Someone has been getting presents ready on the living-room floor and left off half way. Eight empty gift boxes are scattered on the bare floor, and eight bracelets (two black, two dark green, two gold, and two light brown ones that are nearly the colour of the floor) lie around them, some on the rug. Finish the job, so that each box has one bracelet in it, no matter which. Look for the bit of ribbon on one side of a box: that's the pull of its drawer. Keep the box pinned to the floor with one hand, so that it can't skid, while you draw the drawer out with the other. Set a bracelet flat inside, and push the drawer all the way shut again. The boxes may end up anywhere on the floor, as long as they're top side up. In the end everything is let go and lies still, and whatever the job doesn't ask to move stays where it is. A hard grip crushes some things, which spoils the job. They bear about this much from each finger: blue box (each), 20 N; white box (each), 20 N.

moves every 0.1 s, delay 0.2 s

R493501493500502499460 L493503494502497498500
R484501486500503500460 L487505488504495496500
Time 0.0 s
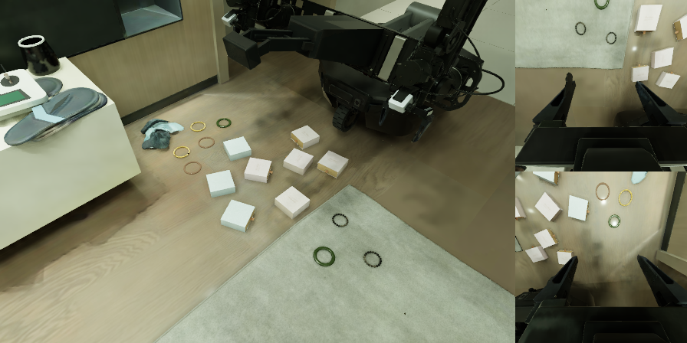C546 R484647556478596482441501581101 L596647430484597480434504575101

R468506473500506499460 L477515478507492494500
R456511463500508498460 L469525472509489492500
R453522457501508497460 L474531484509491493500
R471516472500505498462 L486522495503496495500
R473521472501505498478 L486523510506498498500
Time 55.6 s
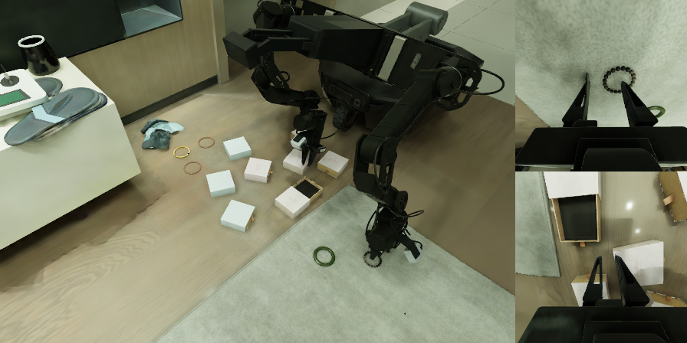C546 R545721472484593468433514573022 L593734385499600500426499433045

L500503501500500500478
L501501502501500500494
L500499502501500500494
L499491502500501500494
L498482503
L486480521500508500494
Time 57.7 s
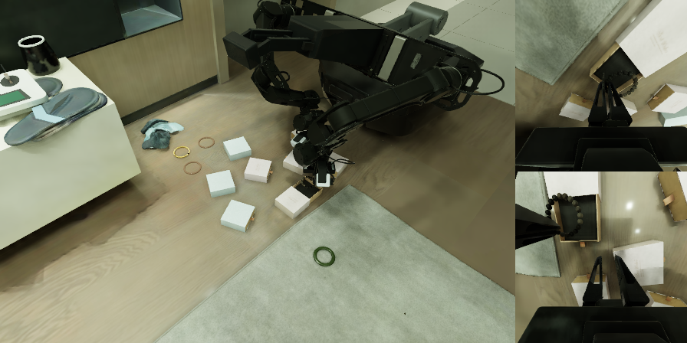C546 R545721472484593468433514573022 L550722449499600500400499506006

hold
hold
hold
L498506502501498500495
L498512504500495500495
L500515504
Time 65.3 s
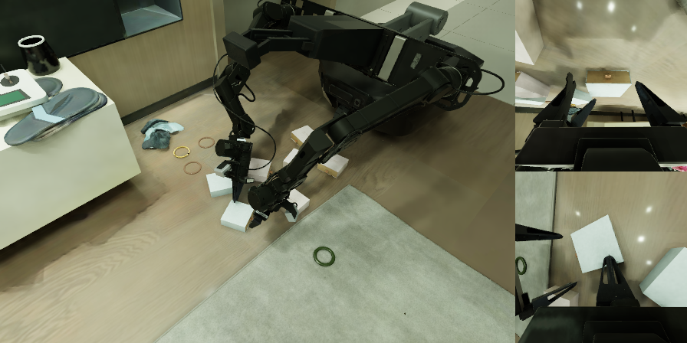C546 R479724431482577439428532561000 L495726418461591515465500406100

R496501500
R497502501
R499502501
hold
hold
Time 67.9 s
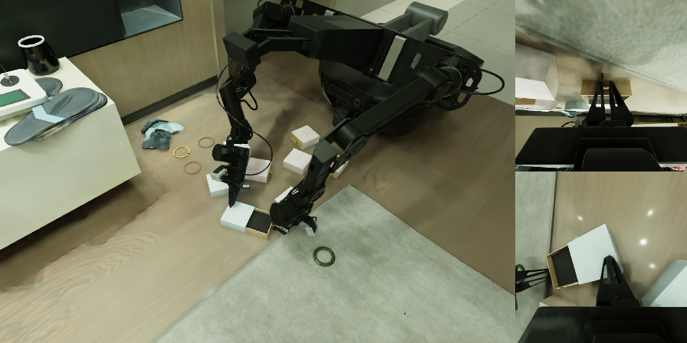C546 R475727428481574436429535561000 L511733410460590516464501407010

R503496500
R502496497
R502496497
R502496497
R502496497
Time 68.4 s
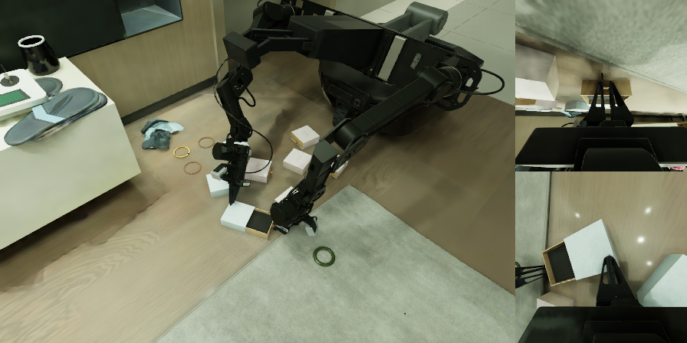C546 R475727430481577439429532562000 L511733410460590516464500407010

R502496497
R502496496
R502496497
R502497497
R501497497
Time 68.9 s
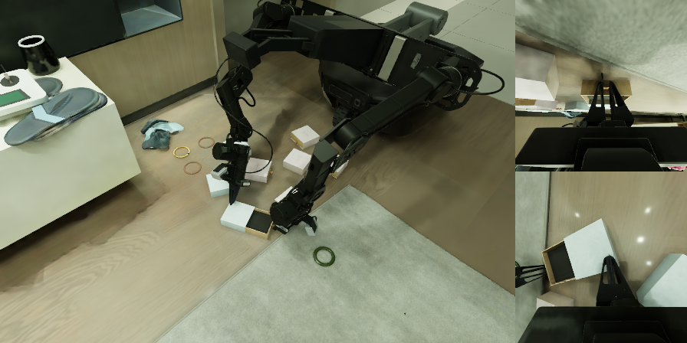C546 R475727431481577439429532562000 L511733410460591515464500407010

R500497497
R501498498
R500498498
R499498498
R499498498
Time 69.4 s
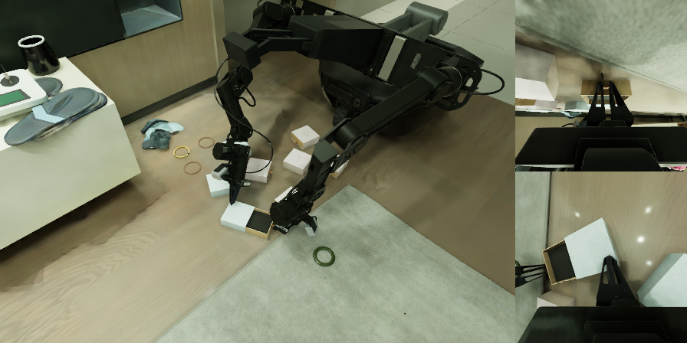C546 R476727430481577439428532562000 L511733410460591515464500407010

R499498499
R498499499
R498498499
R498499499
R498499499
R498499499
L503491497500500500540
L506482494500500500540
L519480481500499502540
L531483468500498503540
L547491457500496501530
L551494455500496502514
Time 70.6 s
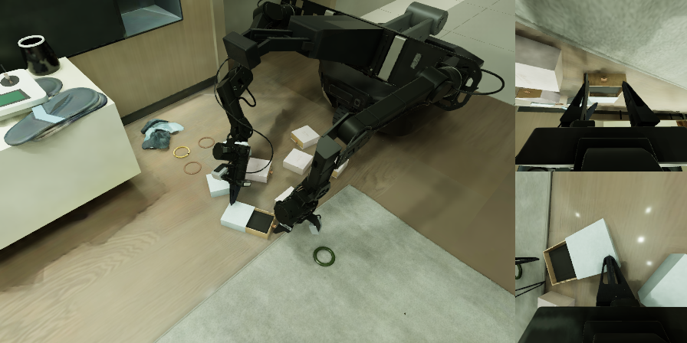C546 R476727430481577439428532562000 L515728407458589517463501407062

L554495452500496502500
L555496453500496502500
L547502457500496501500
L541509462500497501500
L525518480
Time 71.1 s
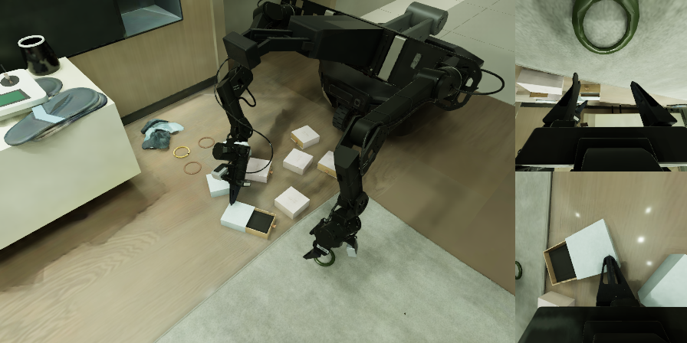C546 R476726430481577439428532562000 L538724385453587516468500405084

L511521491
L500513499
L498505499
L499500498
L499499498
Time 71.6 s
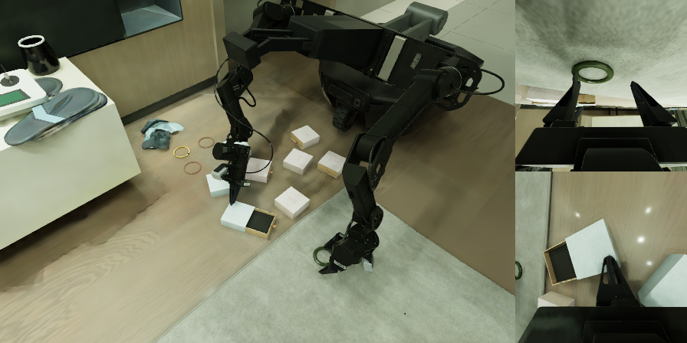C546 R476726430481577439428532562000 L547731378453587516469501405084

L499499498
hold
L500505495500499500460
L501511491500499500460
L502512494500500499460
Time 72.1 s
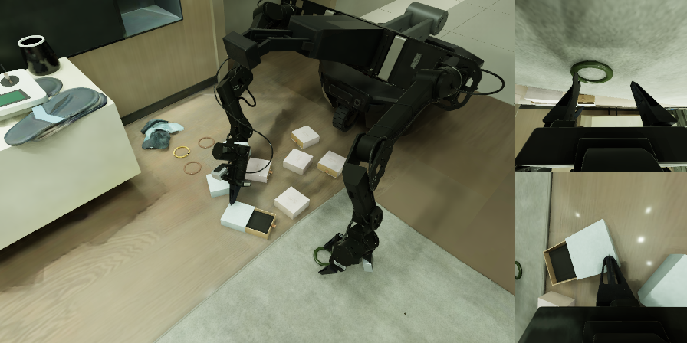C546 R476726430481577439428532562000 L547731378452586516470500405077

L503510499500500499460
L501506501500500500462
L501504500500500500478
L501502501500500500489
L501501501500500499489
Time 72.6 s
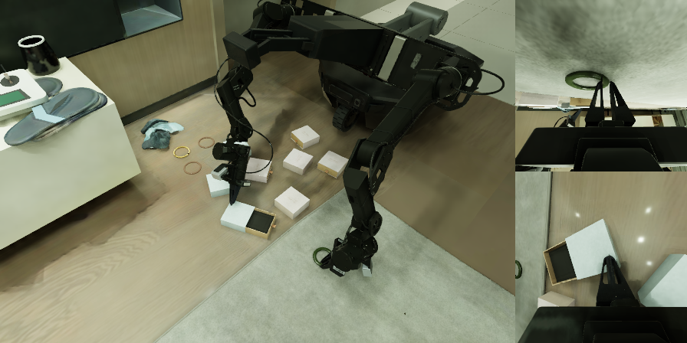C546 R476726430481577439428532562000 L547735376452587515470500405012

L501492501500500499489
L500484501
L484481511500493499490
L469482519499486497490
L454482534500482498490
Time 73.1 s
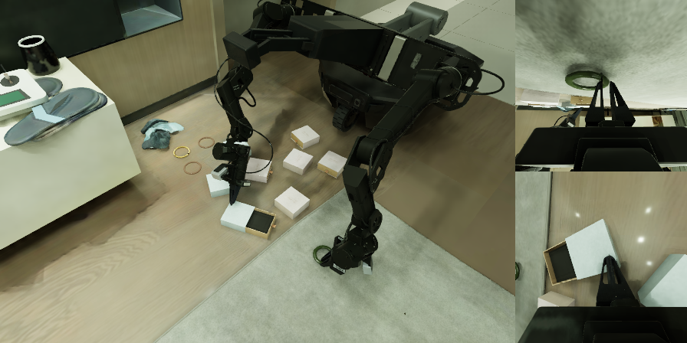C546 R476726430481577439428532562000 L547733377453587515470501404012

L448481538500479499490
L446481540500478500490
L446481540500478500490
L446482540500479502490
L446483540499479503490
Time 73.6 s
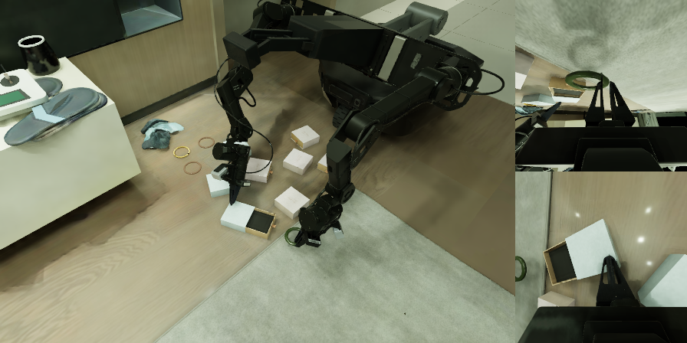C546 R476726430481577439428532562000 L524724390457590493510497401012

L453493535500484503490
L458501531500489503490
L480514517500494501490
L492519509
L501514500
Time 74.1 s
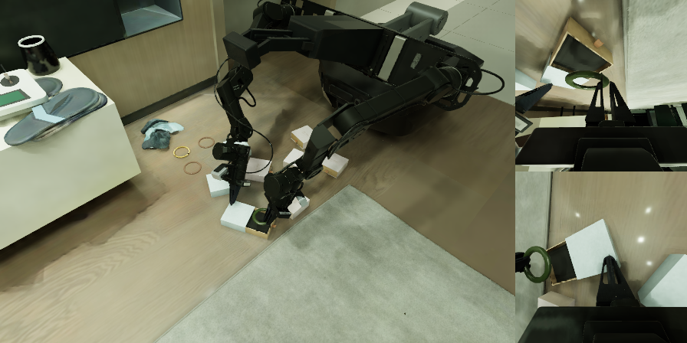C546 R476726430481577439428532562000 L502720406459588478539496408011

L501506499
hold
hold
hold
hold
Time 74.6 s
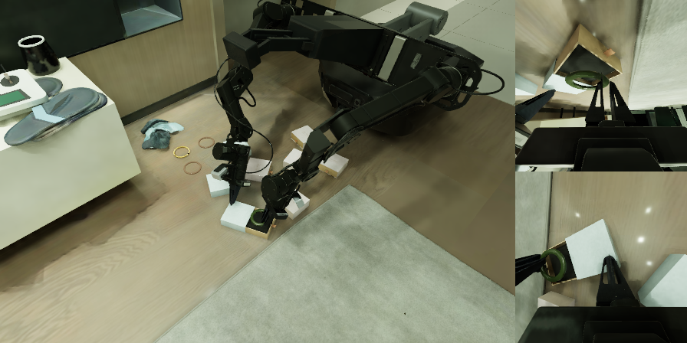C546 R476726430481577439428532562000 L502724407459588478540496408011

L499504499500501501490
L498508497
L499512497
L501516501
L500512503
L497508504
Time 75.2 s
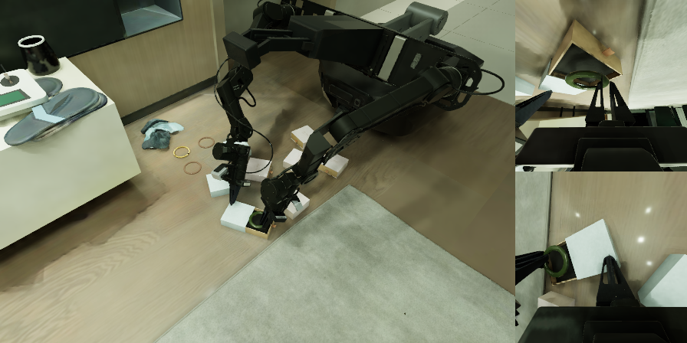C546 R476726430481577439428532562000 L500727406457588478540497408011

L497503502
L498500501
hold
hold
hold
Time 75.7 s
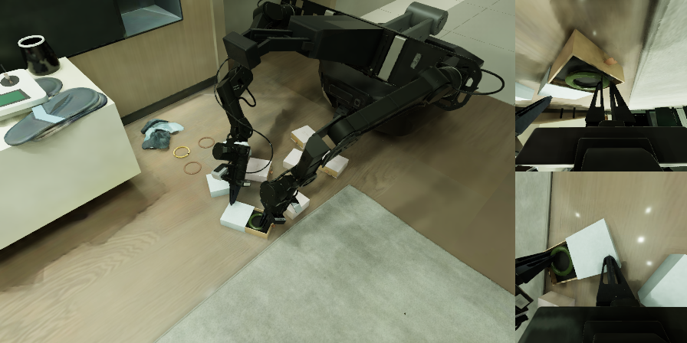C546 R476726430481577439428532562000 L500729407457588478540497408011

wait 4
L500500500500500500514
L500500500500500500508
L500489500500500500505
L500479499
L508481502500513498500
L516488505501525495500
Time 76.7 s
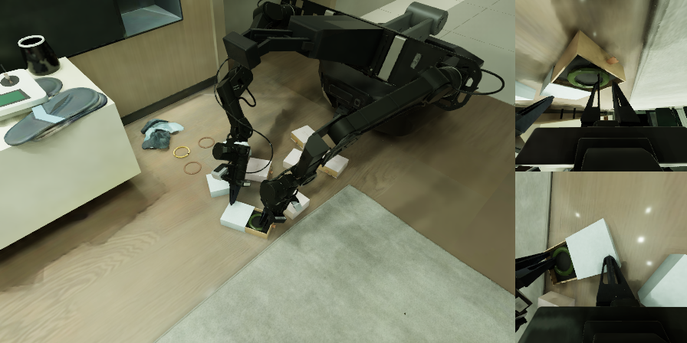C546 R476726430481577439428532562000 L500728407458588479540497408019

L526498508502535494500
L529503510503541494500
L531509510503537497500
R501500500 L530512510503532500500
R501508501 L515520509502517499500
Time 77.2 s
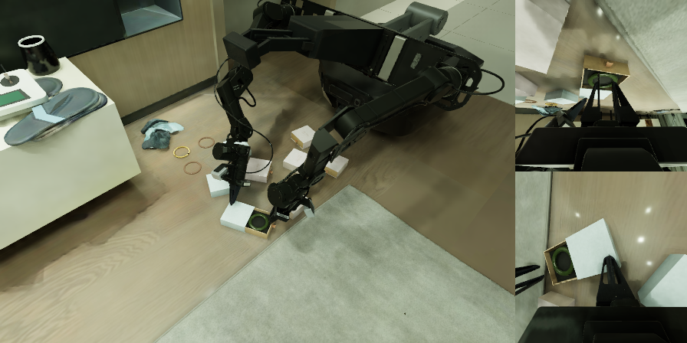C546 R476726430481577439428532562000 L509725413458591505484498401019

R501515502 L498526507501504499500
R501512503 L476518512
R501511507 L463506514
R502511508 L455498517
R502511508503500499500 L452496516
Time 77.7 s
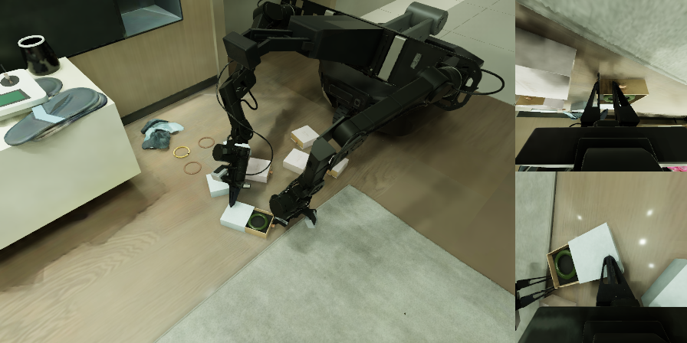C546 R476727428481575436429534561000 L510734418463591516463501407019

R502511508503500499500 L460497512
R502511508 L468498510
R502511508503499500500 L482499505
R502511508503499500500 L491499503
R504511508503499500500 L500496498
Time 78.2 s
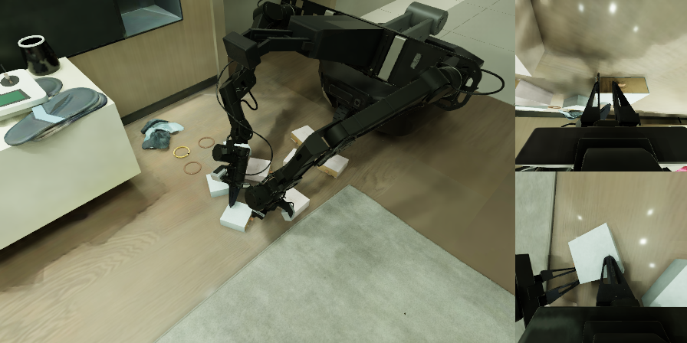C546 R475727428481575436429534562000 L493733424463592516462500407019

R504510508503499500500 L507494494
R504493507503499500500 L508488496
R503476507503499500500 L506483495
R504478503 L502488497
R502482494 L500495498
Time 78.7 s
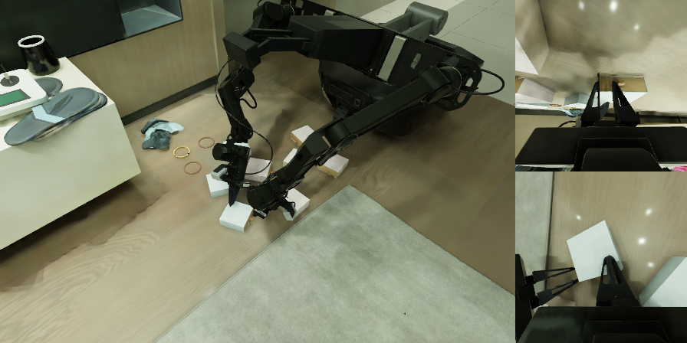C546 R475727431481577439429532563000 L495730423461591517462501407019

R499488492
R499492494
R499492494
R499492494
R499493495
R499495496
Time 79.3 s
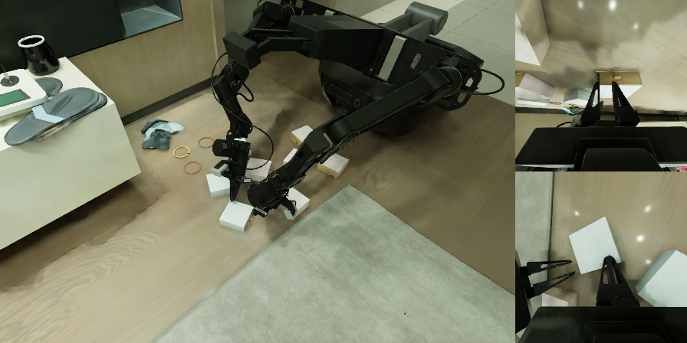C546 R476723431482578440428531562000 L495728422461590516462500407019

R499497498
R499498499
hold
hold
hold
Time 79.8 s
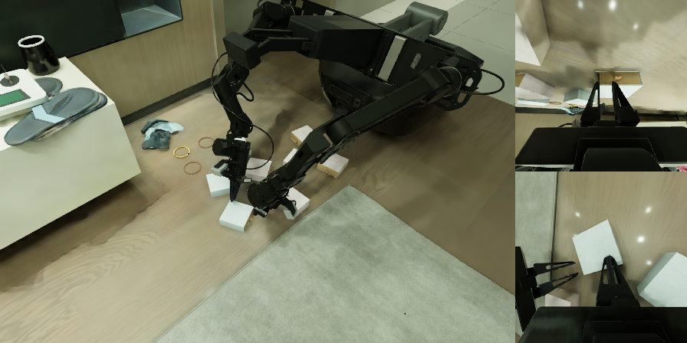C546 R476722430482577439428532562000 L495728422461590516462500407019

hold
R498498507503495502540 L497492504500499502481
R495496513506491504540 L493484509501498503481
R486495529510481507540 L479480529503498507493
R480496543514472509540 L465479545503497511500
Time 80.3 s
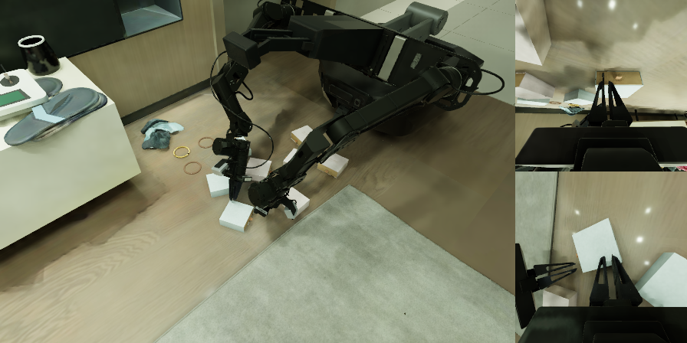C546 R477721432483578440425529559021 L495727424460590516463500407003

R473499556516467510540 L459482557504497512500
R473500559516465510540 L459486561505498511500
R474501560515463508524 L463495556505499509500
R475501560514462506509 L464500547504498509500
R475506555511470505500 L479511526501498505500
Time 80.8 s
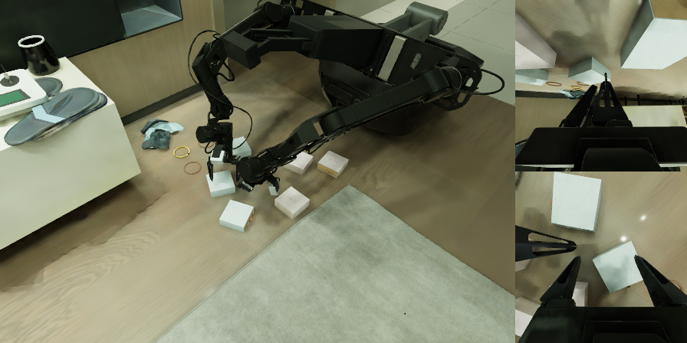C546 R468719453499588453401505511095 L478718446444581519468500405000

R477512548507478503500 L492521510
R487520530504489501500 L498515498
R494525516503498500500 L499506495
R499517505
R498507502
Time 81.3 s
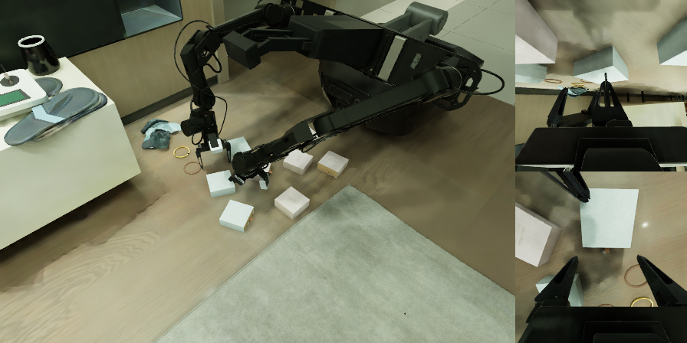C546 R459724473510594466404500471100 L471723456439577519470500405000

R496501501
R495500500
R496500501
R496500501
R497501501
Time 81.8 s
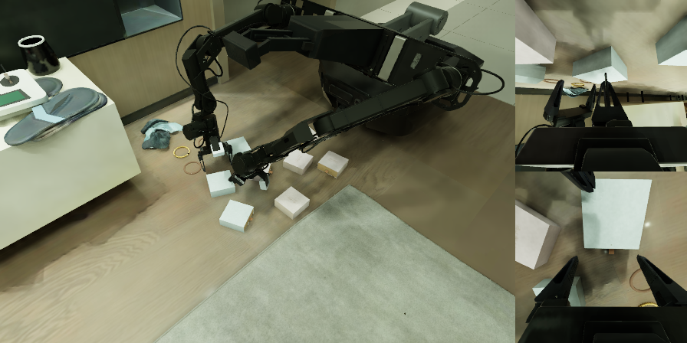C546 R460727474511594467405501470100 L471723455439577519470500405000

R498500501
hold
hold
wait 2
R501510498501500500460 L499505499
R501520495501499500460 L498511497
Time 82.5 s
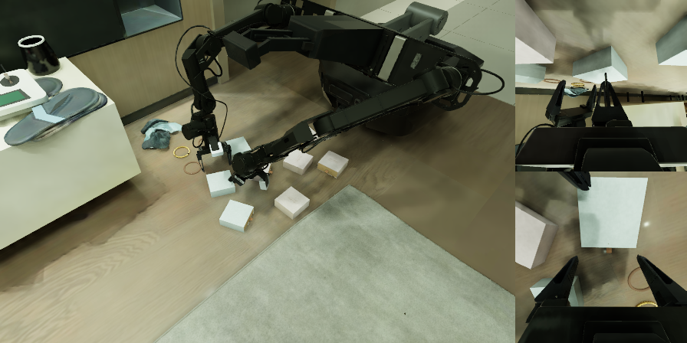C546 R459727474511594467404501471100 L471723455439577519470500405000

R501520495500500500460 L499512497
R502516498501500500460 L502513499
R500508498500500500460 L501511500
R498502497499500501470 L500511500
R499500499500500501486 L501508499
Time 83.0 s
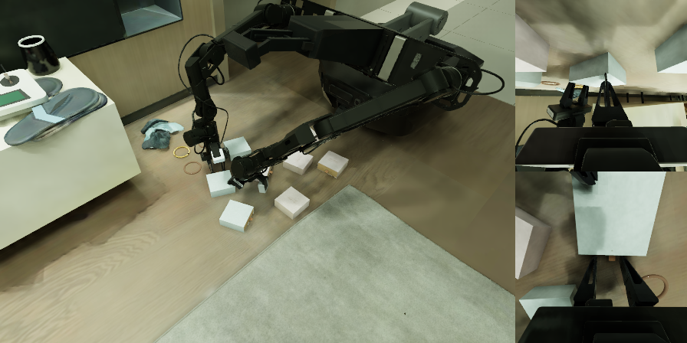C546 R460733473511594468405501470029 L470727454439577519470500405000

L503506500
R498499505 L504506500
R495498511 L505506501
R491498524 L505506501
R489499532 L504505500
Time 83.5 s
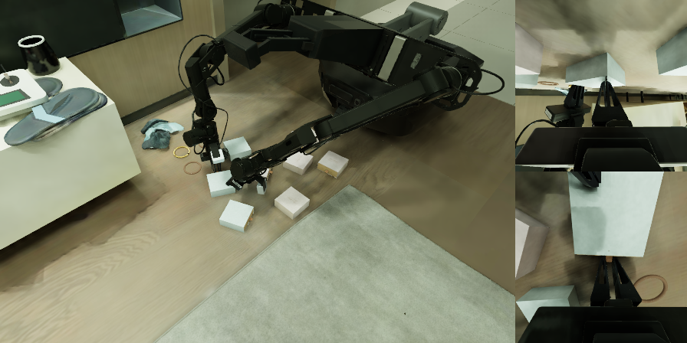C546 R459734474511594468405501470009 L468727454437576519470500405000

R488499536 L504505500
R487499537 L504505500
R489499530 L504504500
R492499522 L504504500
R497500508 L503497500
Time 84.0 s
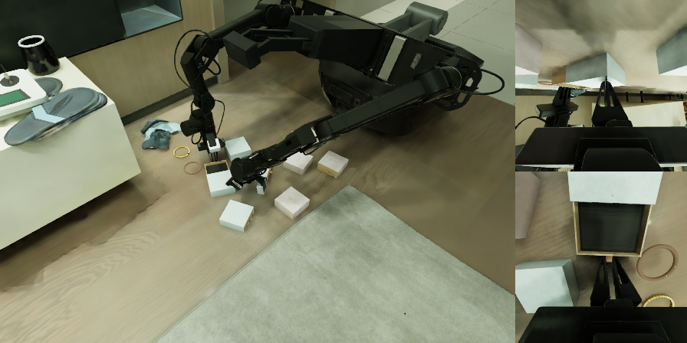C546 R455733487511594467405501470009 L468727454437575519470499404000

R501501500 L501489500
R501501498 L501490500
L497491501
L494491502
L493491501501500503500
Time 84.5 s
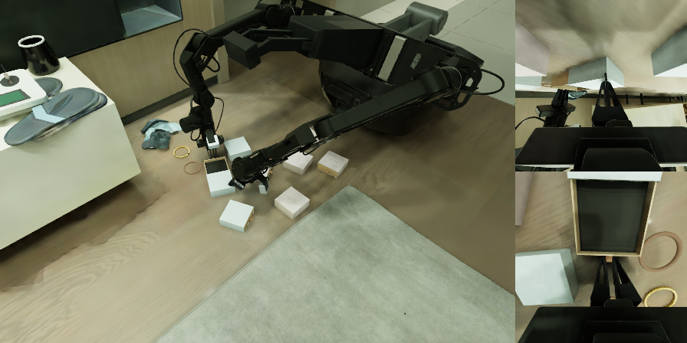C546 R453733492511594468405501470009 L471727454440578518470499404000

L493491501501501503500
L493491501
L493491501
L495494500
L496495500
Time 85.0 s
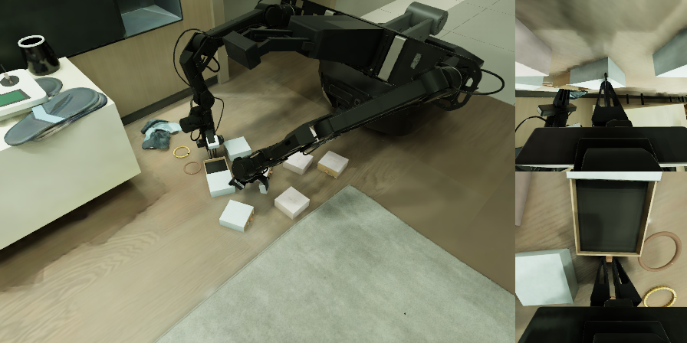C546 R453733492511594468404501470009 L471727454440578519470500405000

L497496499
L497497499
L499499500
hold
hold
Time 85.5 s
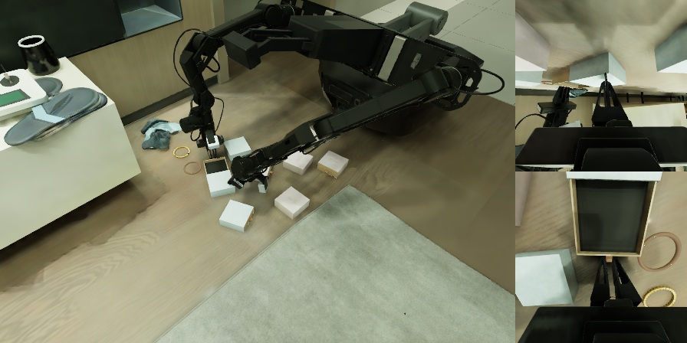C546 R453733492510594468404501470009 L470726454439577519470500405000

hold
R497490502500500499540
R495481504500500499540
R483480500505486504540
R472485496510471508540
R464495489510471507529
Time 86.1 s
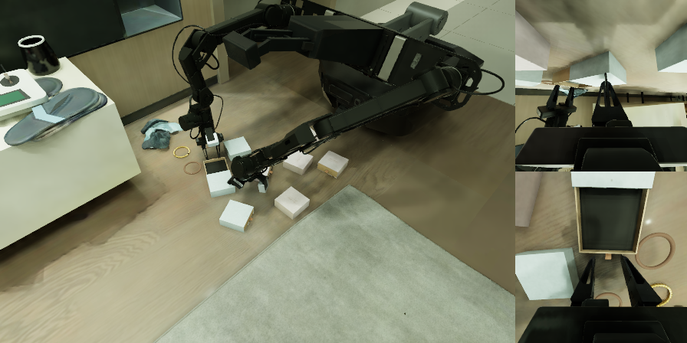C546 R453731492512594468405502470042 L470726454439577520470500405000

R463503487508475505513
R477515492505486503500
R489521497502497501500
R496515501
R497507504
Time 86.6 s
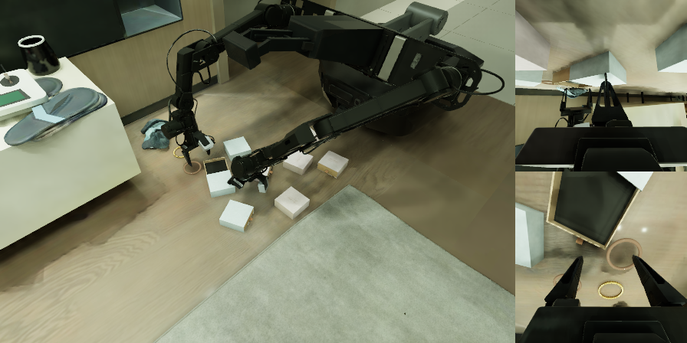C546 R440730488513598486427500432084 L470726454439577520470500405000

R496500503
R495499502
R496499503
R496500503
R497500502
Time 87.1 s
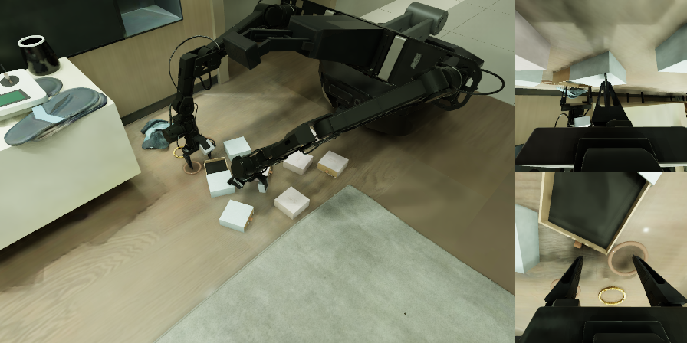C546 R440733488514598488427502432084 L470726454439577520470500405000

hold
hold
hold
R498505501500500500460
R495510501499500500460
R496510502500500500460
